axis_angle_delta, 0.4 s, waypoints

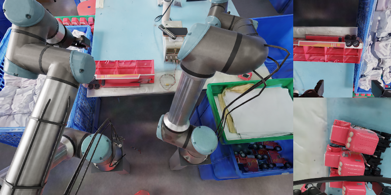R 601 -466 163, 1 -31 -95, 100 4 -1, 87. L 368 287 414, 48 -1 -88, 1 100 0, 87. Camera -163 25 930, 47 -3 -88, -7 -100 -1

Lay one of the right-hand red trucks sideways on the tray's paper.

right position: 1.3 -2.1 -7.9; rotation: -0.27 -0.04 -0.96 6.4
